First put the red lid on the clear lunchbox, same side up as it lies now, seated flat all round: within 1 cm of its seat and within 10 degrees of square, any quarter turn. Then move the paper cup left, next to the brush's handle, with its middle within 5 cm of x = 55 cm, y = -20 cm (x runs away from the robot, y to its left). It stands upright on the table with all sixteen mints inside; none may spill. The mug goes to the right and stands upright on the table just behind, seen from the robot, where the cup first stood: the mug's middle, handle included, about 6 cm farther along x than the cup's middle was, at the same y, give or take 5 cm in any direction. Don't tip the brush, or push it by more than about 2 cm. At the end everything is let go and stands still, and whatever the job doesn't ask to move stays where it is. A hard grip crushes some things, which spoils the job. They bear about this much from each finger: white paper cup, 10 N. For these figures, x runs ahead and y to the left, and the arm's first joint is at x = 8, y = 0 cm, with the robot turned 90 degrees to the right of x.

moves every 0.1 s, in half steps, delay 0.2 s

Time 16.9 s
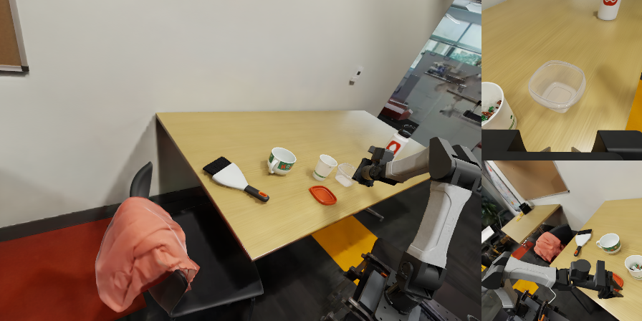C534 R676637464532552579592503461025

R477544455493440495500
R477542455495440497500
R477538455497440496500
R475538453499440496500
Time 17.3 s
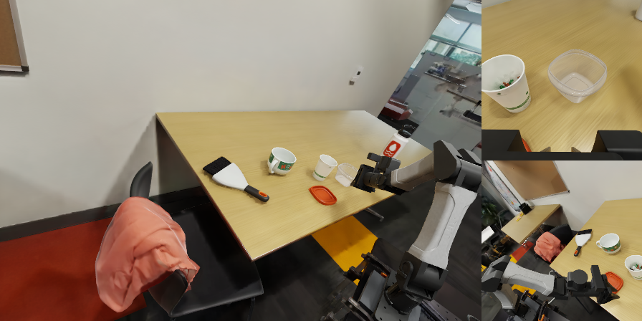C534 R674641460510552585599502487025

R475538455499444496500
R480534461500456498500
R480536463498462498500
R484540462496466499500
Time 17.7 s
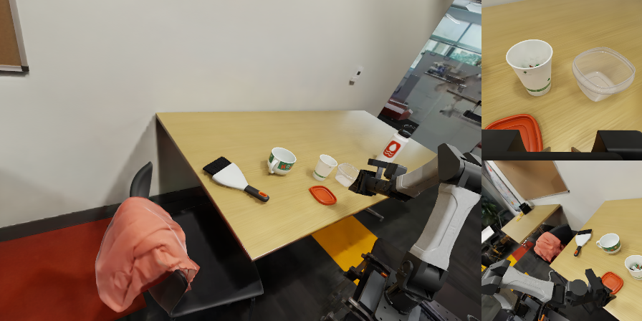C534 R671643456488551585599501514025

R486544460494468499500
R490548459494472499500
R492548461494474499500
R492552459494474499500
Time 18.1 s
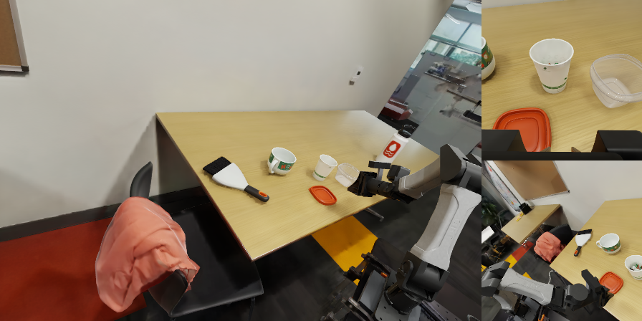C534 R669643454474549583595500530025

R492552461492478501500
R495550466492484501500
R497552470490492502500
R500550472490496502500
